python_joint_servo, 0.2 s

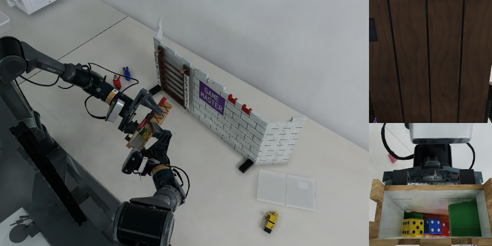R joints 33 83 -17 -41 -57 -34, 214 -26 200, 41 90 -14, 58 -14 80, 84. L joints -21 92 -37 76 -51 17, 268 24 170, 26 -89 -36, -58 16 -80, 98. Camera -108 -512 1010, 43 43 -79, 70 -71 -1
right.servo_j([0.570, 1.440, -0.300, -0.708, -0.988, -0.585])
right.gripper.move(0.084)
left.servo_j([-0.373, 1.607, -0.640, 1.323, -0.890, 0.304])
left.gripper.move(0.098)

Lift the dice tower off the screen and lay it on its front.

right.servo_j([0.570, 1.440, -0.300, -0.706, -0.988, -0.585])
right.gripper.move(0.043)
left.servo_j([-0.367, 1.617, -0.641, 1.327, -0.904, 0.306])
left.gripper.move(0.059)
